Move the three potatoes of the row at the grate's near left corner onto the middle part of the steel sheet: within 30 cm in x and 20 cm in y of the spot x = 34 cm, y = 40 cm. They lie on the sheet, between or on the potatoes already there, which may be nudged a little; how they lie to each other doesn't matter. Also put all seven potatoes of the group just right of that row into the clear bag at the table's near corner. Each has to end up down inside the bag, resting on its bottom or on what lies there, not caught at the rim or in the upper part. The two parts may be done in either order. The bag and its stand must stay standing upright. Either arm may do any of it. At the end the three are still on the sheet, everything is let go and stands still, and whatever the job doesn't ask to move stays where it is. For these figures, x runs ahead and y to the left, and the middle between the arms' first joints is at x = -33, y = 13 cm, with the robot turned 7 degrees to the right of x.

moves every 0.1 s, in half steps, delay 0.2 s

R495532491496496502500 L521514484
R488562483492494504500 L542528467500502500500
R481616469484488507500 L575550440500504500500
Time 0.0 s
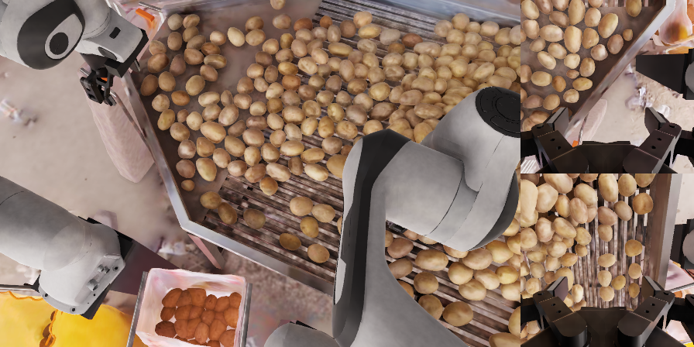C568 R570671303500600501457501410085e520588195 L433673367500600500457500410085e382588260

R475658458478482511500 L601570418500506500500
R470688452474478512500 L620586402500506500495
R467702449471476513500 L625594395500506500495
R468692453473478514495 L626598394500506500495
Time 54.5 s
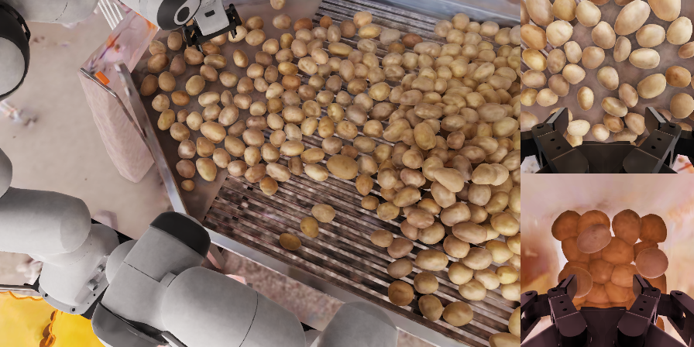C568 R461817253518597485485488402065e465650265 L477705423508599513408513462085e411590330

hold
hold
R499468502500500500495
R499436504500500500495
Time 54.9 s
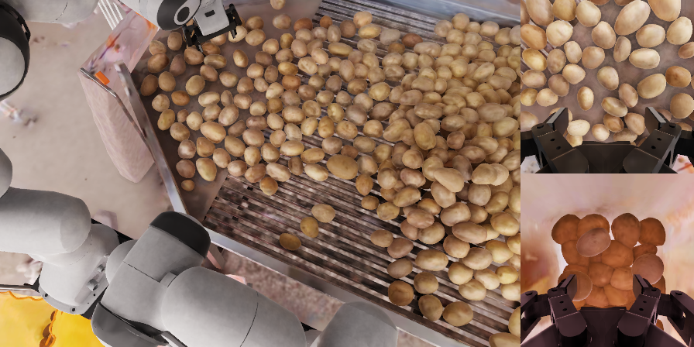C568 R462817253519597485485488402065e465649265 L477705423508599513408513462085e411590330

R501394508500500500490
R502362510500500500494
R504342511499500502490
R507332511497502500494
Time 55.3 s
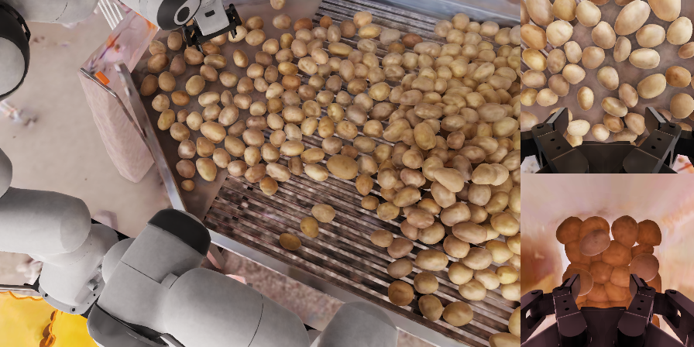C568 R461810254519597486486489402056e466642264 L477705423508599513408513462085e411590330

R509330508497502500491
R511330506
R510332503
R509334502
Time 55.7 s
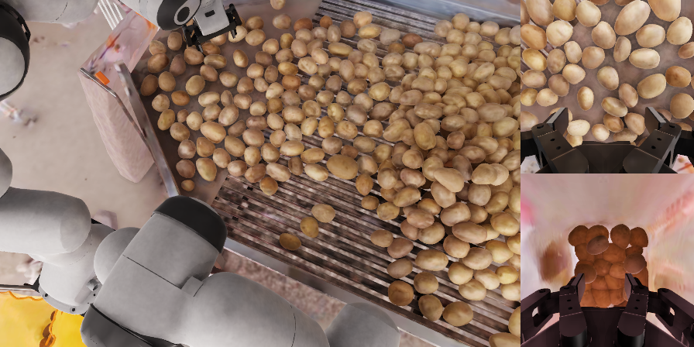C568 R461788256520597486485489402046e475621263 L477705423508599513408513462085e411590330

R509328505497496503500
R509322508499494504500
R513310516501490506500
R515300523503486505500
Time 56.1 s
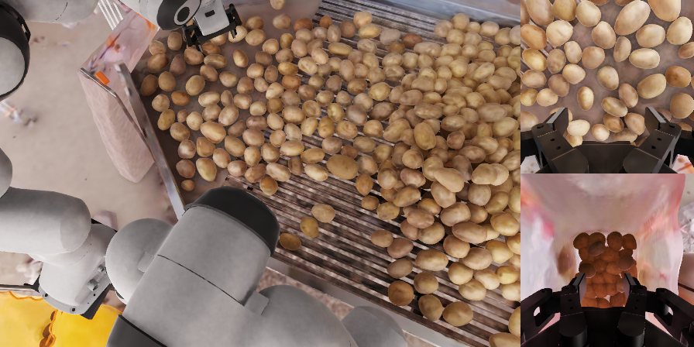C568 R461764256521597486485489402045e493600257 L477705423508599513408513462085e411590330

R535308552504480508508
R552320582504478514508
R577358618505476519516
R593392642502476523510
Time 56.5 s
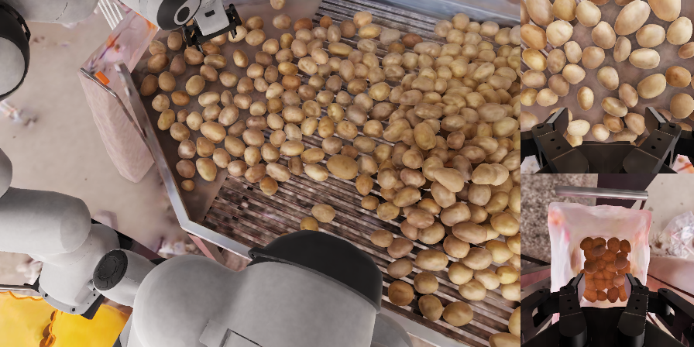C568 R462737260521597487491489401050e514584240 L477705423508599513408513462085e411590330

R612426647499474523516
R622448644498474524509
R636466627498472522512
R647476614500470518505
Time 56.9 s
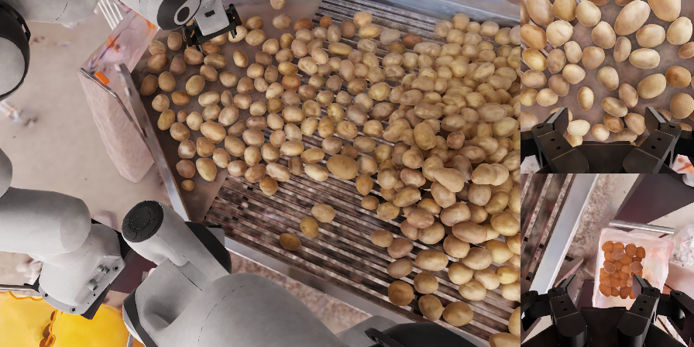C568 R476720281513599492503491400068e532580224 L477705423508599513408513462085e411590330

R662486592503468515505
R674492575507468514500
R679500559508470512500
R683504552511470512500
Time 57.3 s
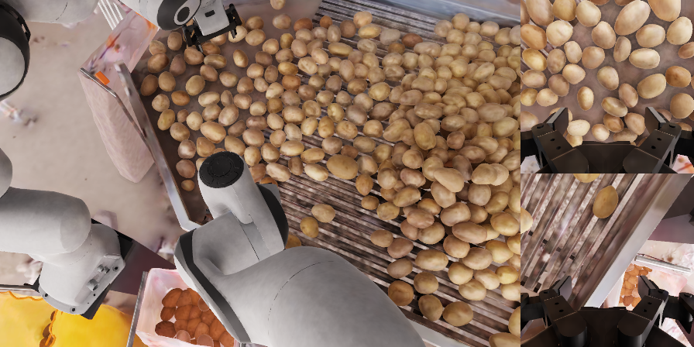C568 R499716297506599491515490402078e539580221 L477705423508599513408513462085e411590330

R665522545510472510500
R649538540511474509500
R601562531508480506500
R563582524507486504500
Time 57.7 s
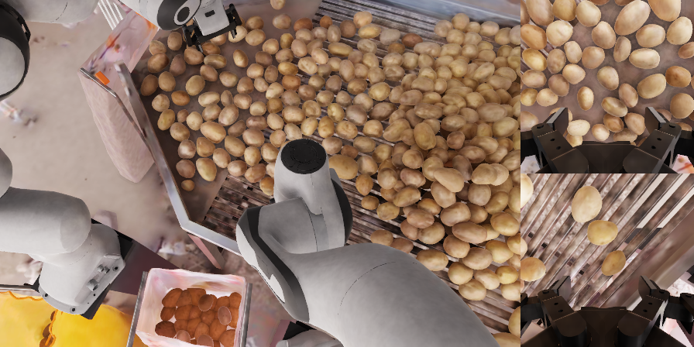C568 R526717304502600494527494404078e543580218 L477705423508599513408513462085e411590330

R532570518504488501500
R519552515503490497500
R512530517501492498500
R509514520504494498500
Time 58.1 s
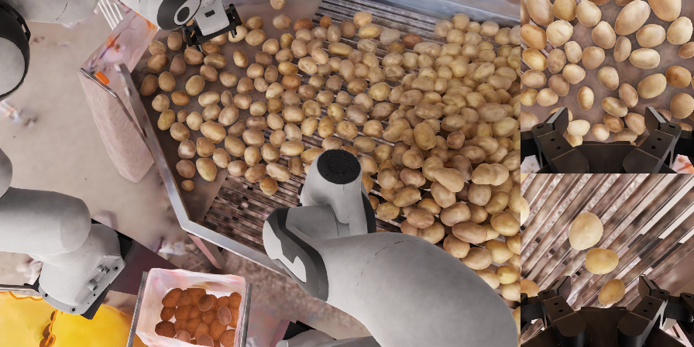C568 R536725305499600496532497405078e543580225 L477705423508599513408513462085e411590330

R508506525506494499500
R508504525506496499500
R508506519
R507506514
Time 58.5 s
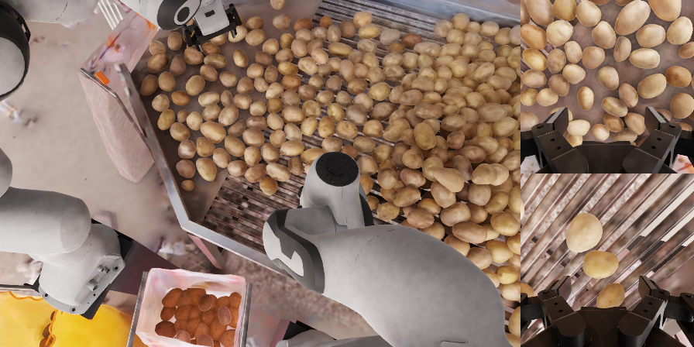C568 R536727305500600497534497406078e542580229 L477705423508599513408513462085e411590330

R508504509
R506502505
hold
hold
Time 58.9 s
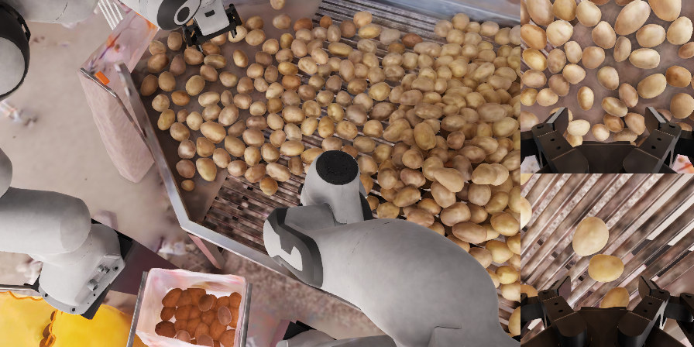C568 R537728307500600498535498406078e542580231 L477705423508599513408513462085e411590330

hold
R497498497
R497498497
R497498497
R497498497
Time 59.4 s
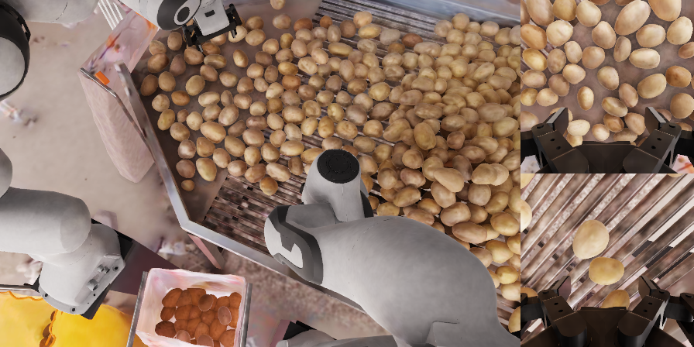C568 R538728308501600497535497406078e542580232 L477705423508599513408513462085e411590330

R497498497
hold
hold
hold
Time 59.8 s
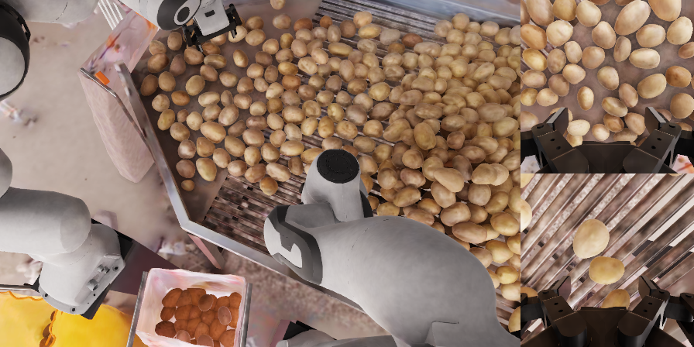C568 R537728308500600497535497406078e541580232 L477705423508599513408513462085e411590330

hold
hold
hold
hold
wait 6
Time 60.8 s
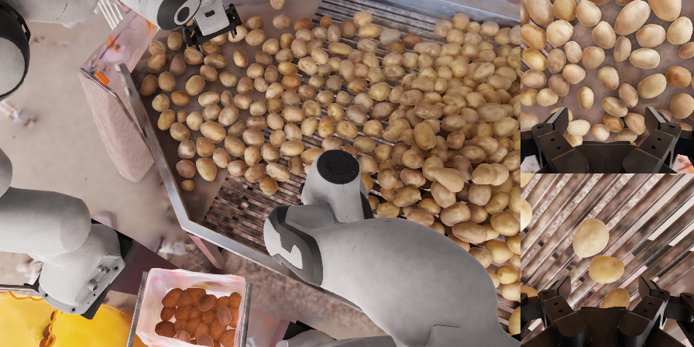C568 R537728307500600498535498406078e542580231 L477705423508599513408513462085e411590330

hold
R500530500
R501562498
R501584498
R501600498
R504580501495496496500
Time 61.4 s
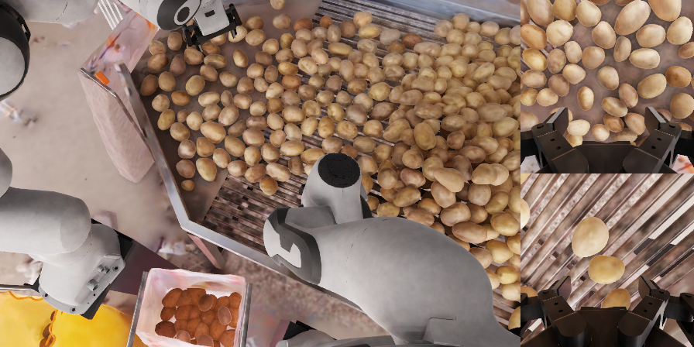C568 R537730307499600499534499406078e541580234 L477705423508599513408513462085e411590330

R505556507497496495500
R505532512498496496500
R502516520
R499510520501496498460
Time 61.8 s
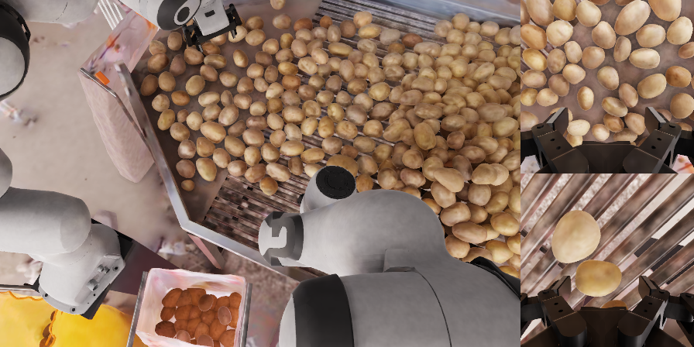C568 R537740304499600497534498406078e537582247 L477705423508599513408513462085e411590330

R498508519501496498460
R499510514500498497460
R501510508500500497460
R503508503500500497460
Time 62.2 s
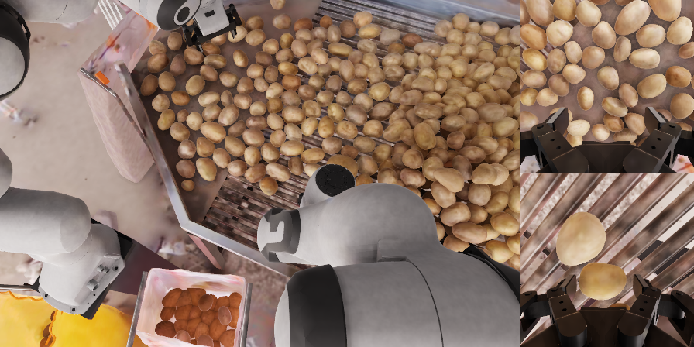C568 R537740306499600498535498406062e536582249 L477705423508599513408513462085e411590330

R504502498500502497460e497504510
R504502498500502497460
R504502498500502497460
R504502498
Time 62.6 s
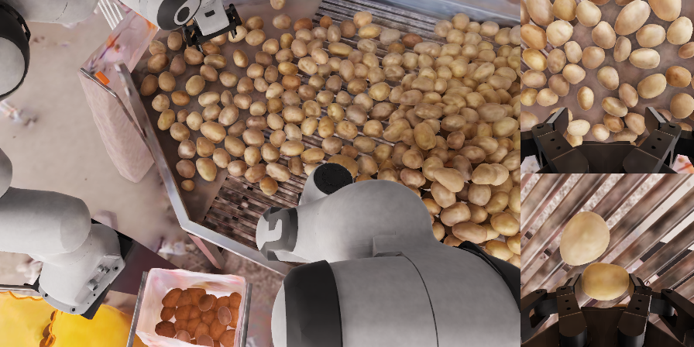C568 R537741307499600498535498406052e536583250 L477705423508599513408513462085e411590330

R504502498
R504502498
R504502498
R504502498
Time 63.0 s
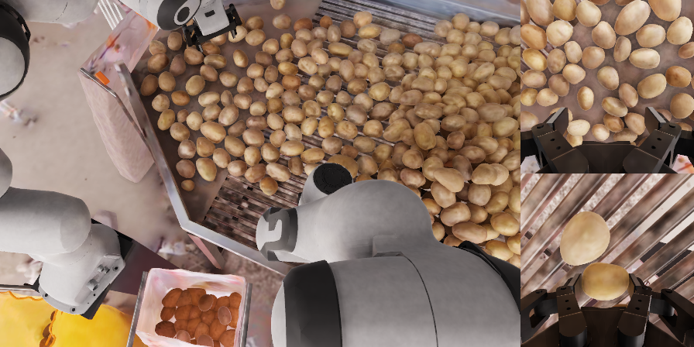C568 R537741307499600498536498407052e536583250 L477705423508599513408513462085e411590330

R504502498
R504502498
R506468499
R504436501
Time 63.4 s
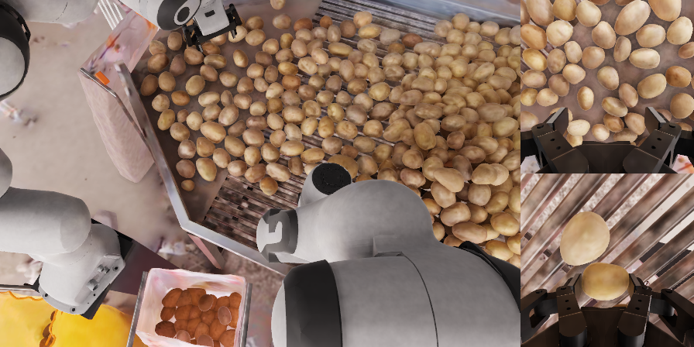C568 R536741307500600498535498406052e536583249 L477705423508599513408513462085e411590330

R487384497
R464338494499506504490
R412340482500514503490
R367358466502520501490
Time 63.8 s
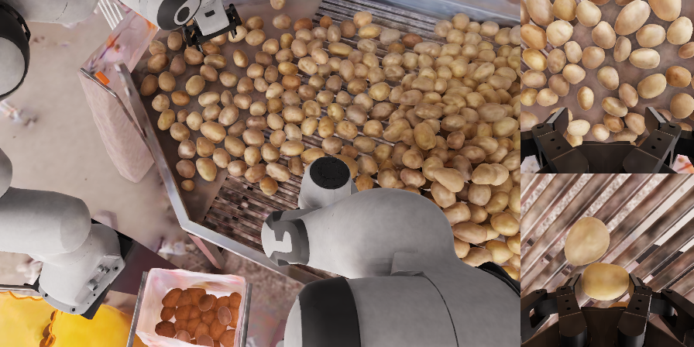C568 R537735307502600496535495406052e539581242 L477705423508599513408513462085e411590330

R333406448500524497490
R312446436497526495490
R310480419492528494490
R318496413489528491490
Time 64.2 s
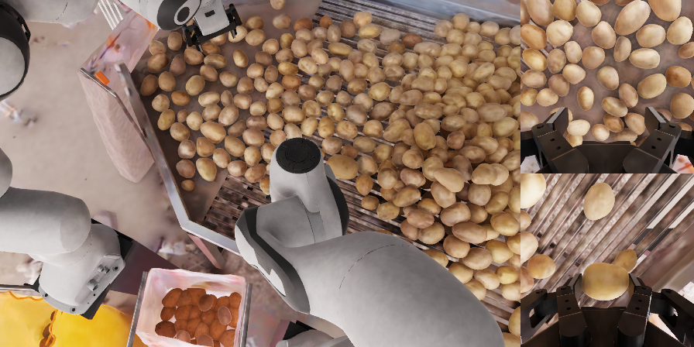C568 R518717306502600497526496403052e544580222 L477705423508599513408513462085e411590330

R336508397487528487490
R351518382487526484490
R374530360487522481490
R395540344487520481490
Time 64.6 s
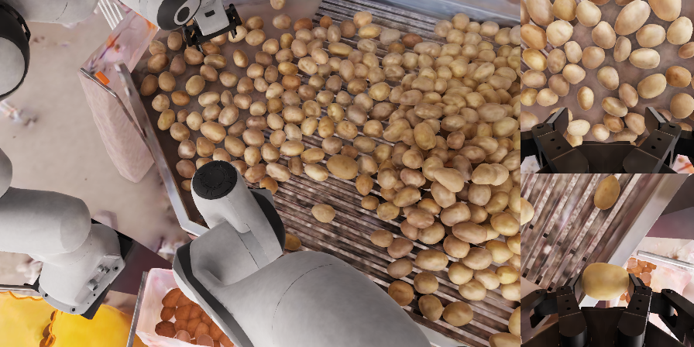C568 R489717293506600494513494401052e539580222 L477705423508599513408513462085e411590330

R418560342487520481490
R433576349490520481490
R450604384493522484490
R462630414496522489490
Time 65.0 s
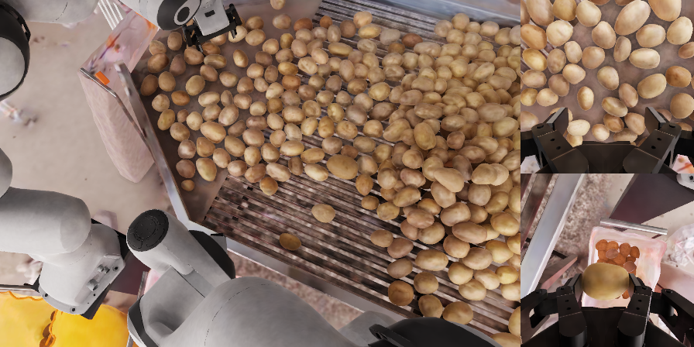C568 R473724270514598489503489401052e530580227 L477705423508599513408513462085e411590330

R477650450496522492490
R489662473497522495490
R493660486497518495490
R494652492495514496490e362606630
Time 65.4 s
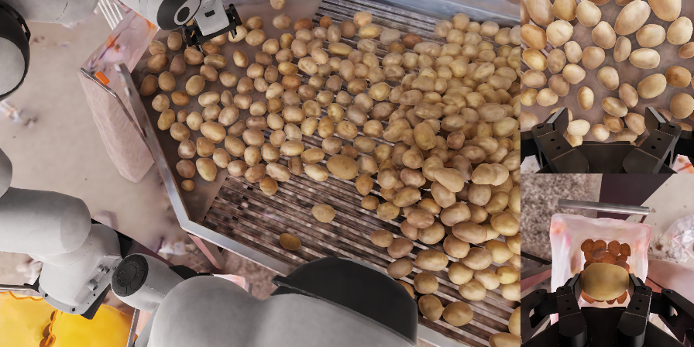C568 R468741257518598488493489401052e515584239 L477705423508599513408513462085e411590330

R491640498497510497490e376608600
R487628500497506497490
R487620503
R486616501
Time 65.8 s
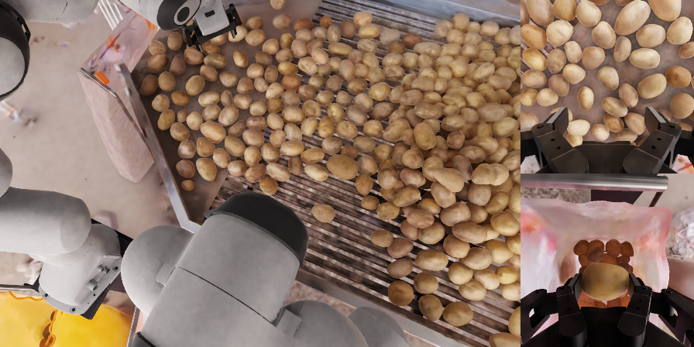C568 R469763255519597485486488402052e495597256 L477705423508599513408513462085e411590330

R484618500
R484622500
R484630497
R484636497
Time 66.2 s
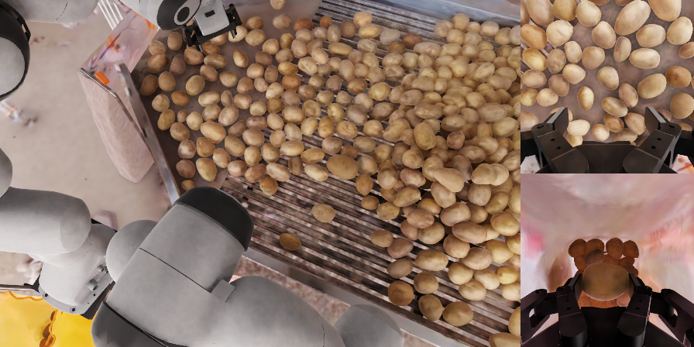C568 R469781254520597484485487402052e481614263 L477705423508599513408513462085e411590330

R483638499
R481638498
R479622501
R477606502
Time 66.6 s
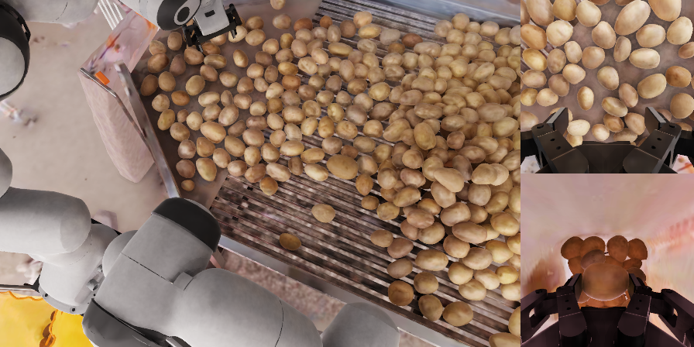C568 R469800252520597484486487402052e470633265 L477705423508599513408513462085e411590330

R475568505
R474534510
R473508511
R473492511
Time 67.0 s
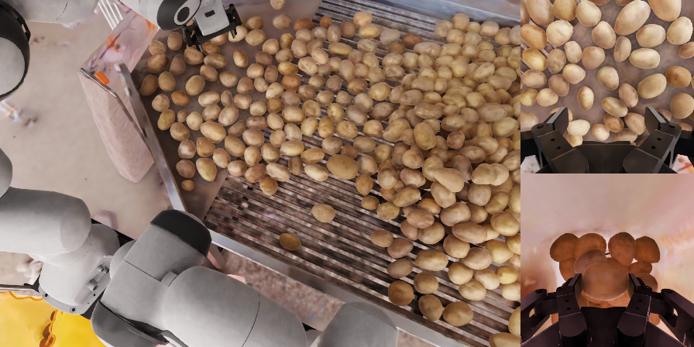C568 R470816251521596484486487402052e465649266 L477705423508599513408513462085e411590330

R474486512505502504518
R477486509503502503518
R481486508503502503518
R488486505502502501512
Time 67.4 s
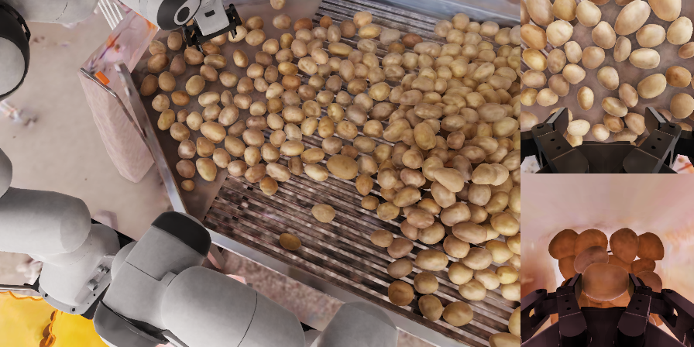C568 R469818251520597484486487402055e465651265 L477705423508599513408513462085e411590330

R495488503
R502492501
R507496498
R511498496
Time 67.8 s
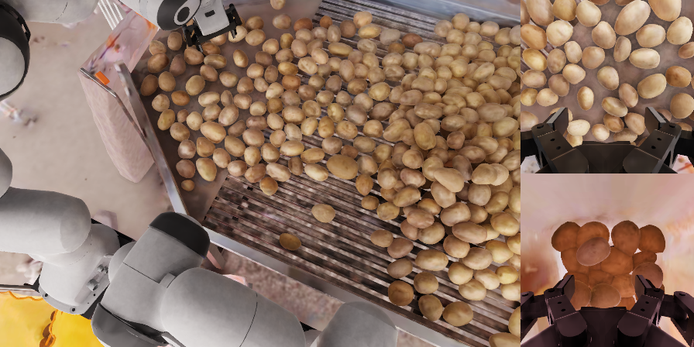C568 R466817252518597485485488402070e465650265 L477705423508599513408513462085e411590330

R509498495
R505498497
hold
hold
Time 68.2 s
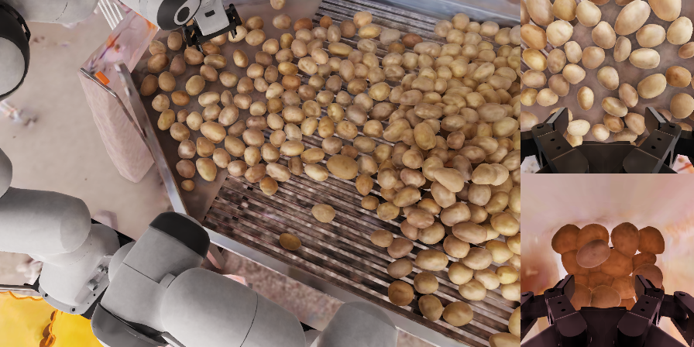C568 R467816252519597485485488402070e465650265 L477705423508599513408513462085e411590330

R497468503500498500494
R499436504500498500494
R501396508498498499488
R502366510498498499492
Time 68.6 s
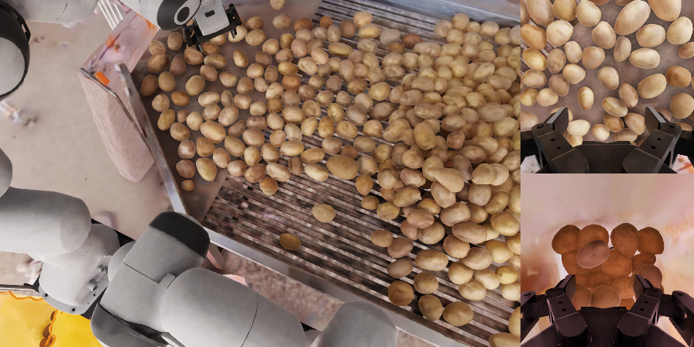C568 R467815252519597485485488402066e465648265 L477705423508599513408513462085e411590330

R505346512498498499487
R507336511497500500493
R511332509497500500492
R512334507
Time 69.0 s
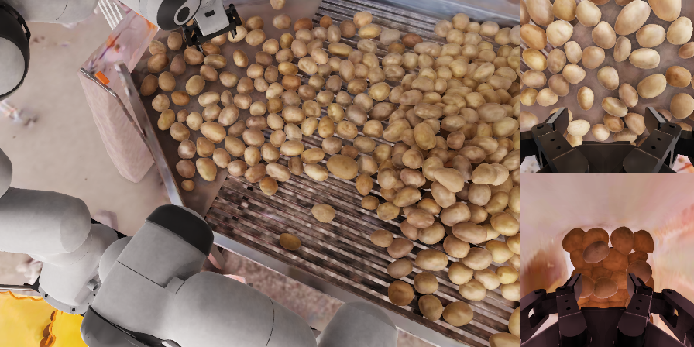C568 R466799254519597487485489402051e469632263 L477705423508599513408513462085e411590330

R513336506
R512336507
R512332510
R513326513500496500500
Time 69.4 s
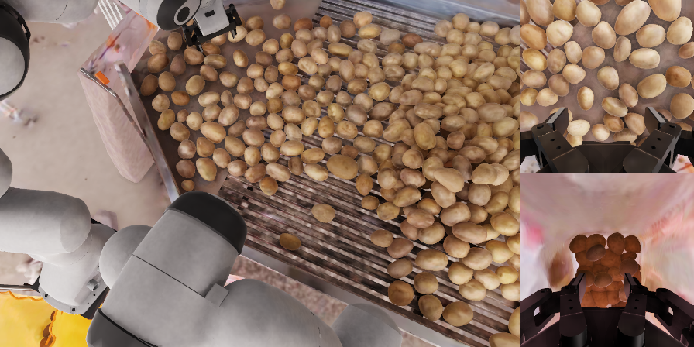C568 R466777254519597486484489402045e483610260 L477705423508599513408513462085e411590330

R515314520504494501500
R517304524509494502500
R529306553513494503505
R543312580515496507505
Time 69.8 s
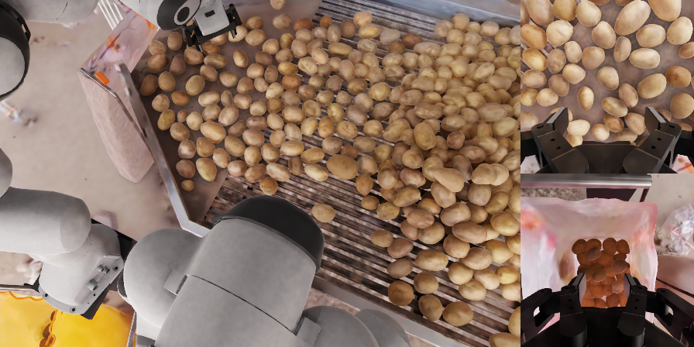C568 R465753255520597484484487402045e504591250 L477705423508599513408513462085e411590330

R564346620515500510510
R578376647513504513507
R597414663509506515512
R606438664506508515507
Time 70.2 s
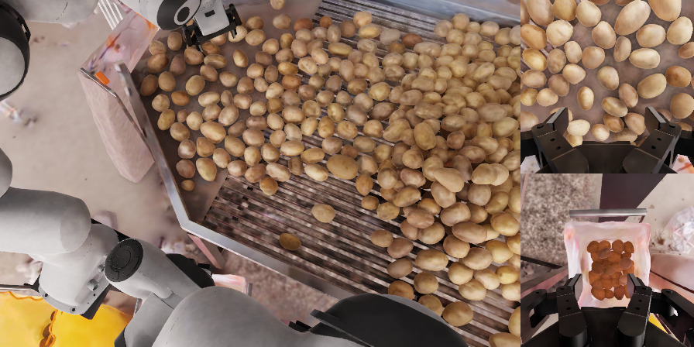C568 R469727265517598490484492402055e526580228 L477705423508599513408513462085e411590330

R626460653504506514509
R640470641505506509500
R659482618508504506500
R672488603509502505500
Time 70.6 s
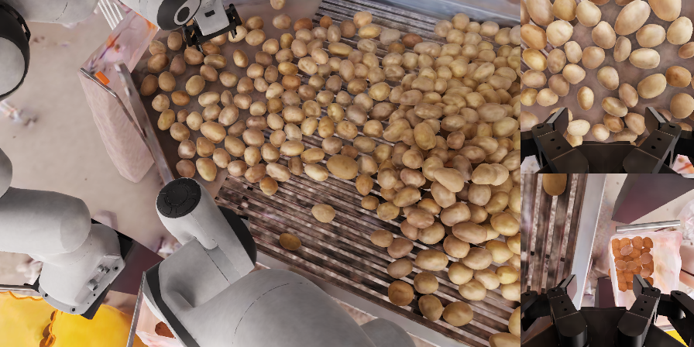C568 R484717288507599492478493403067e536580220 L477705423508599513408513462085e411590330

R680494586510500503500
R685498577510500503500
R687502571513500503500
R689504570513500503500
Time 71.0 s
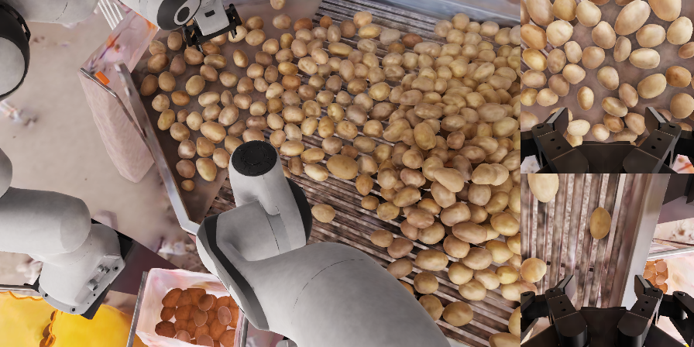C568 R509715303503600493475494403069e540580220 L477705423508599513408513462085e411590330

R671522563512500502500
R655542557508500499500
R612568546505498497500
R578586538502496494500
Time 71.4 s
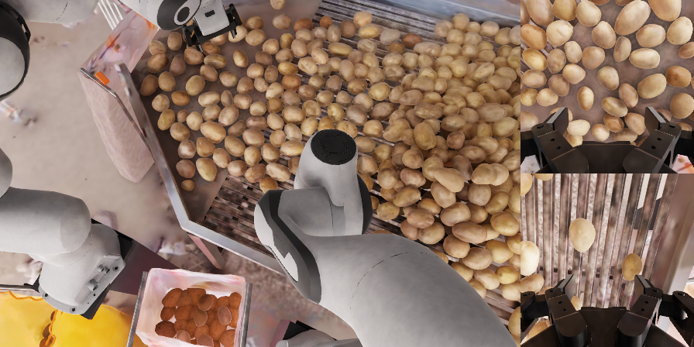C568 R534715311498600498472497404069e542580220 L477705423508599513408513462085e411590330

R547572531501494493500
R532550527499494492500
R522528526499496494500
R518510528
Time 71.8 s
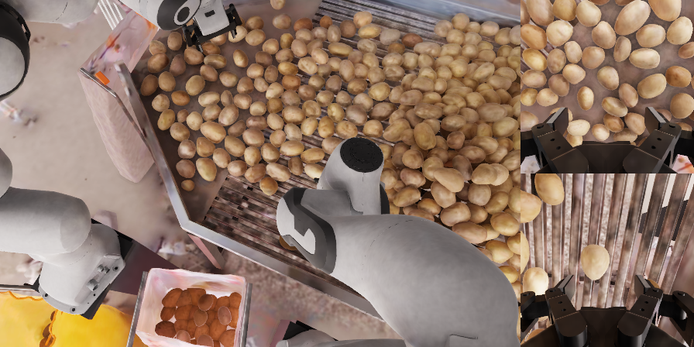C568 R544724312498600499471499404069e542580230 L477705423508599513408513462085e411590330

R516504528
R514502527
R513504521
R513508513
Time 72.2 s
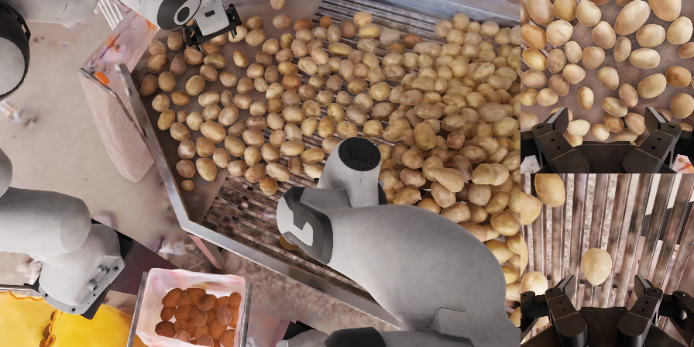C568 R545726314499600499472499404069e541580235 L477705423508599513408513462085e411590330

R509508505
R506504499
hold
hold
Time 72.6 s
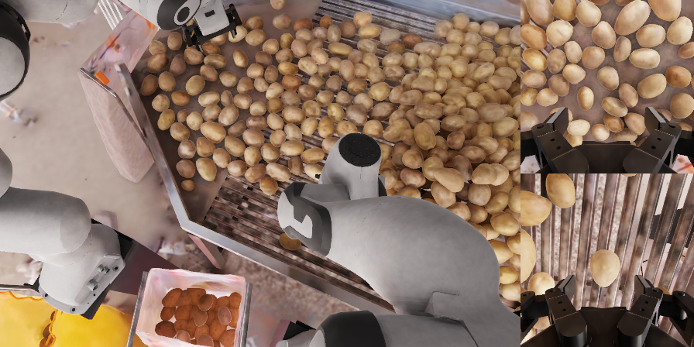C568 R546727316500600499473499404069e541580237 L477705423508599513408513462085e411590330

R501496498
R501496498
R501496498
R501496498
R500496500
R498496499
R498496499
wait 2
R498500496
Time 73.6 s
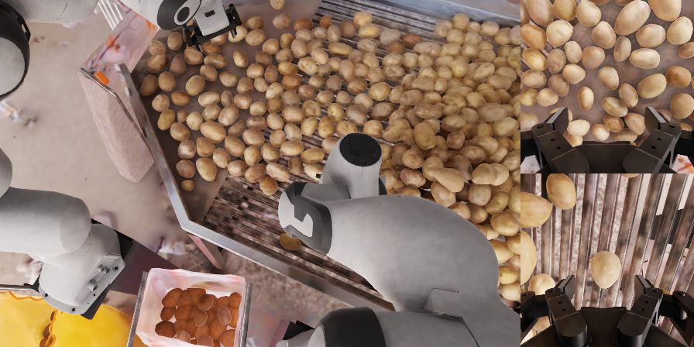C568 R547727316500600500473500404069e541580238 L477705423508599513408513462085e411590330

R499500494
R499502494
R499502494
R499534494
R498566496
R500590497
R498604499
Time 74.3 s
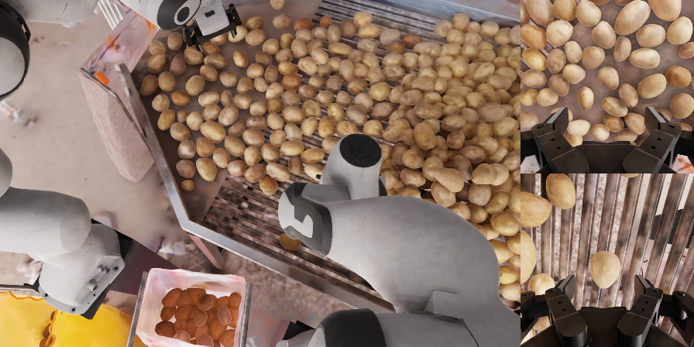C568 R547727316500600500473500404069e541581239 L477705423508599513408513462085e411590330

R497584503
R496558507
R496534515
R495516519
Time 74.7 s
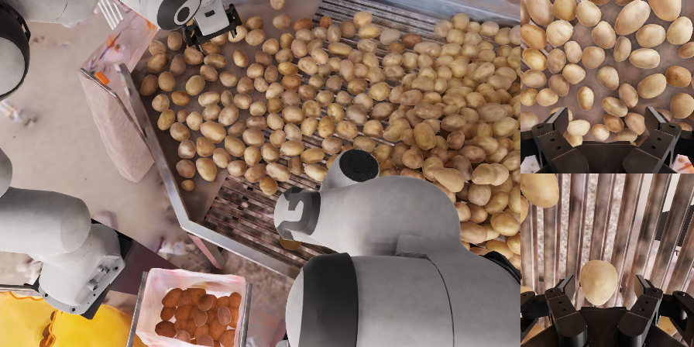C568 R547738313499600500473499404069e538583250 L477705423508599513408513462085e411590330

R493510521501500498460
R494508516501500498460
R495508509501500498460
R500508503501500498460
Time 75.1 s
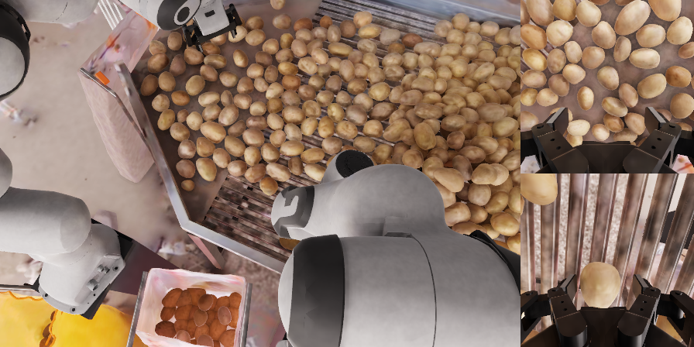C568 R547740315500600500473500404061e537584254 L477705423508599513408513462085e411590330

R501506498500500500460
R503502497500500500460
R503502497498500499460
R503502497498500499460
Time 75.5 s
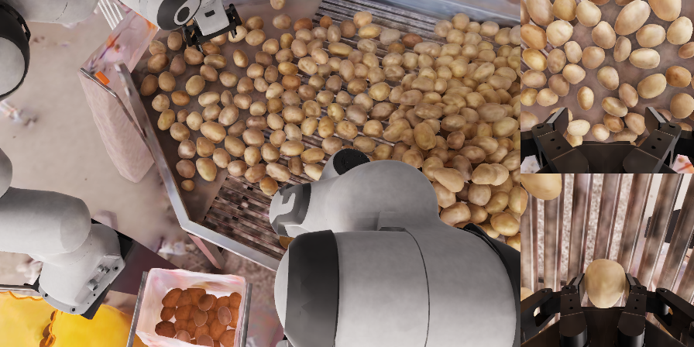C568 R546741316500600500473500404044e536584255 L477705423508599513408513462085e411590330

R501502496
R503502497
R503502497
R501502496
R501502496
R503502497
R501502496
R501502496
